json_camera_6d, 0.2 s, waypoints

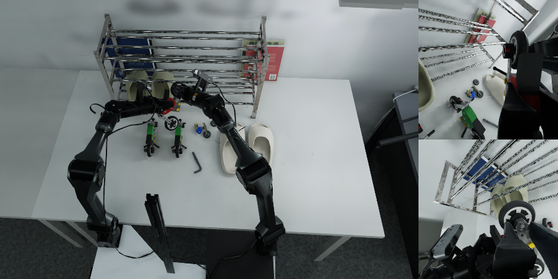R -110 -180 1303, -55 -28 79, 70 36 61, 31. L -154 -141 1322, 84 -19 50, 54 30 -79, 23. Camera 1351, -1 -51 -86
{"right": {"position": [-0.110, -0.180, 1.303], "rotation": [0.460, -0.888, 0.001, 0.701, 0.363, 0.614], "gripper": 0.031}, "left": {"position": [-0.154, -0.141, 1.322], "rotation": [0.005, -0.935, -0.354, 0.537, 0.301, -0.788], "gripper": 0.023}}

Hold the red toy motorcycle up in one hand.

{"right": {"position": [-0.109, -0.182, 1.299], "rotation": [-0.325, -0.790, -0.520, 0.784, -0.532, 0.319], "gripper": 0.031}, "left": {"position": [-0.157, -0.143, 1.323], "rotation": [-0.004, -0.935, -0.354, 0.548, 0.294, -0.783], "gripper": 0.000}}
